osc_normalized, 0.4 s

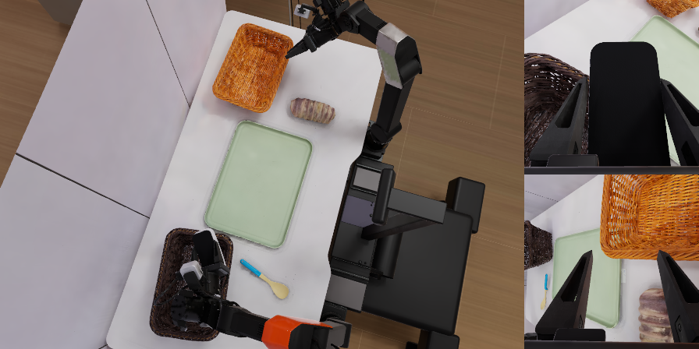R 365 -405 198, 69 52 -51, 1 -70 -71, 51. L 427 210 185, 39 -84 -37, -80 -51 31, 57. Camera 282 225 1260, 5 -23 -97, -96 -29 2

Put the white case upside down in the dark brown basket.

[0.246, -0.532, -0.215, -0.375, -0.025, -0.069, -0.07, 0.111, 0.226, -0.118, 0.401, -0.325, -0.253, 0.11]
